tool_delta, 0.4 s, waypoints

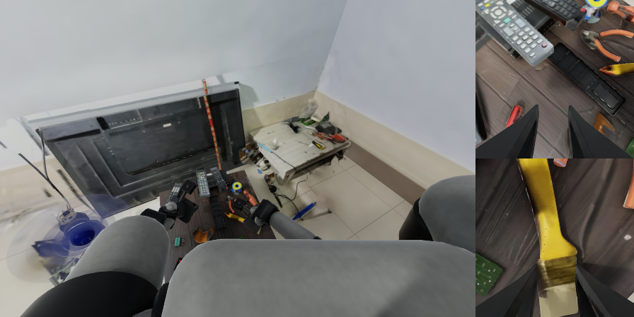R 63 738 318, -21 97 15, 57 -1 82, 36. L -180 637 347, 33 77 55, 87 -1 -50, 30. Base. Camera 755, 1 71 70, 100 -1 0

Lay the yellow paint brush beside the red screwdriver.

R508494477501501497494 L506521503486505515518 B500500500
